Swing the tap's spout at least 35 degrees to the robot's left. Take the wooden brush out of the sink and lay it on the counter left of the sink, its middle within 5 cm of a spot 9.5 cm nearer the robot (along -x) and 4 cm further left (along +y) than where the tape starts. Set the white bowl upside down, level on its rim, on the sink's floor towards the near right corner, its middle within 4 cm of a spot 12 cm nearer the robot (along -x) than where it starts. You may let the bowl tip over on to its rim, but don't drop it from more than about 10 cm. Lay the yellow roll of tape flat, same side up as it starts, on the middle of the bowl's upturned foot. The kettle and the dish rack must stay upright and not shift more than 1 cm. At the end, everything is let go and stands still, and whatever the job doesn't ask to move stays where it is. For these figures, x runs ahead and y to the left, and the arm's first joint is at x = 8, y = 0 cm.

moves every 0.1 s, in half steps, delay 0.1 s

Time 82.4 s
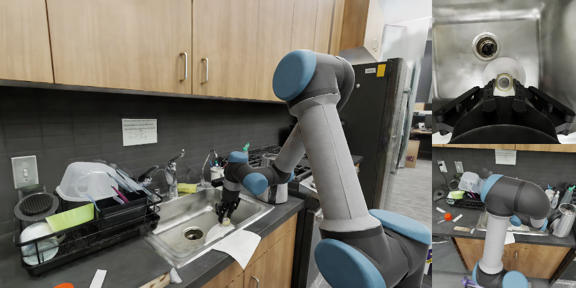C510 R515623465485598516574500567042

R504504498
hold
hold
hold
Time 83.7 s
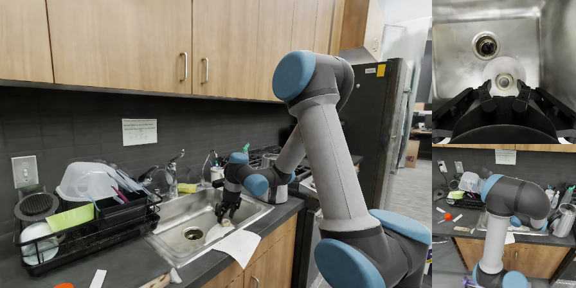C510 R516624465485597516574500567062

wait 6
R502488496
R504476494
R506466492
R508458492
R508454490
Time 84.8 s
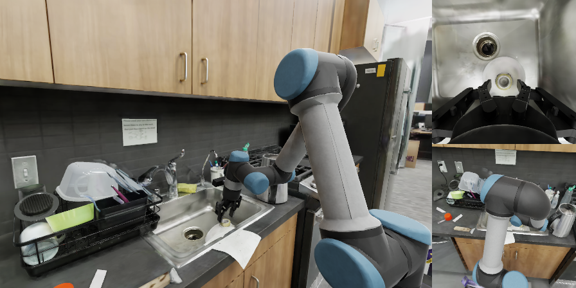C510 R516621465485597516574500567062

R508462492
R508460490500500500511
R509460488500500500511
R509458488500500500511
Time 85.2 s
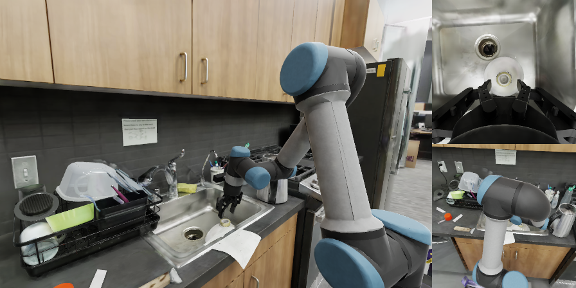C510 R517616464485597516574500567062

R511456485500500500511
R511454485
R513452485
R513454485
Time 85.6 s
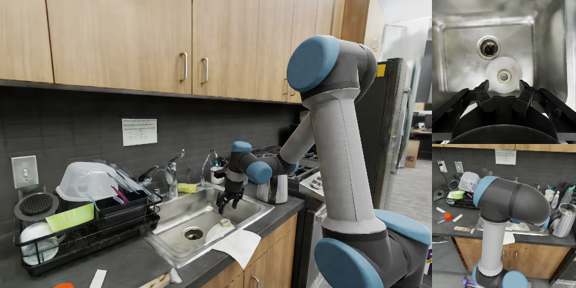C510 R518611463485597516574500567073

R513454483500500500512
R513454483500500500512
R513454483500500500512
R515454483500500500512
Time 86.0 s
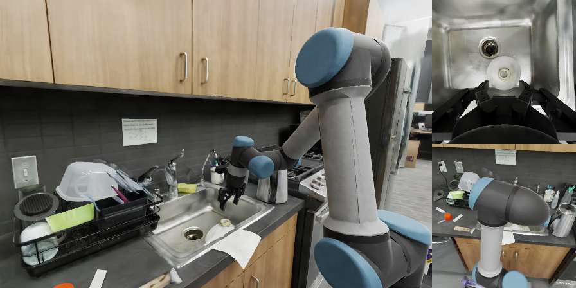C510 R519605461485597516574500567084

R515454483
R511464485
R509474488
R506484492
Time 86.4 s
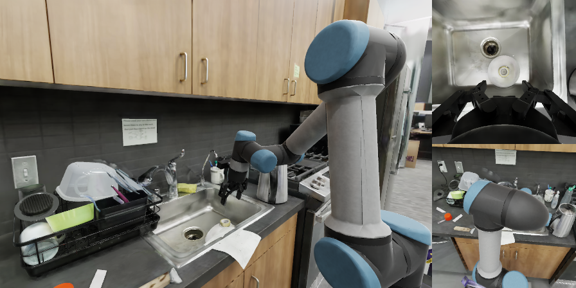C510 R521600460485597517574500567085

R504492494
R502496496
R502498496
hold
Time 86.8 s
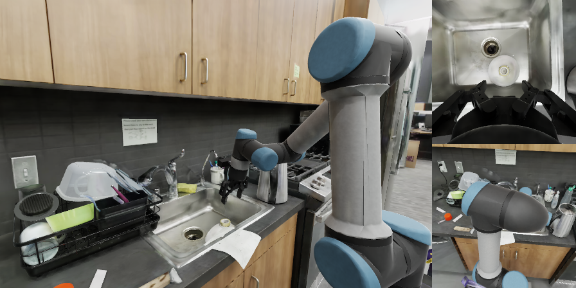C510 R521599459485597516574500567085

hold
hold
hold
hold
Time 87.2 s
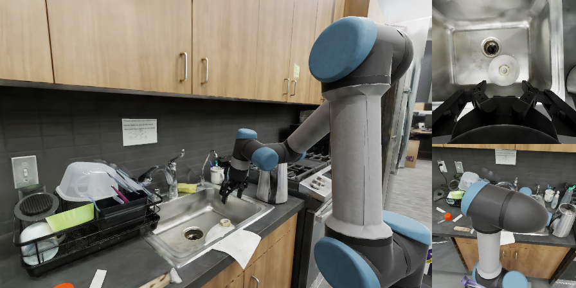C510 R521599459485597516574500567085

hold
hold
hold
hold
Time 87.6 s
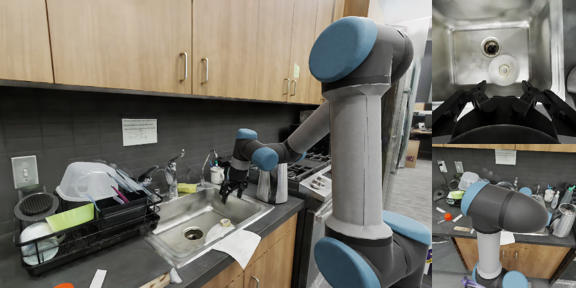C510 R521599459485597516574500567085

hold
hold
hold
hold
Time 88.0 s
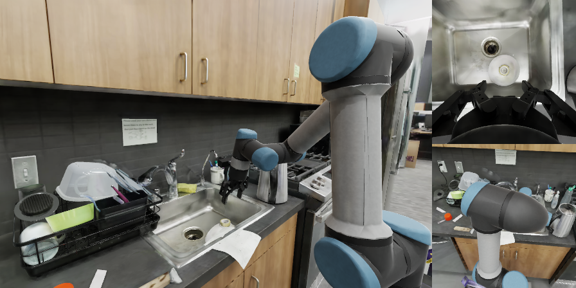C510 R521599459485597516574500567085

hold
hold
hold
hold
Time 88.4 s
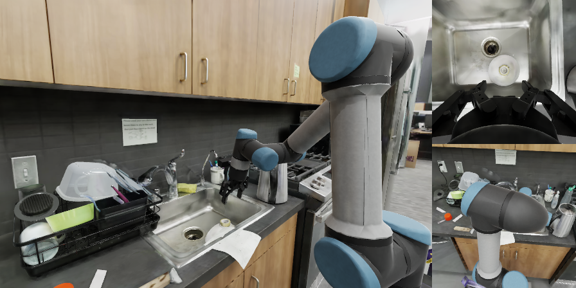C510 R521599459485597516574500567085

done
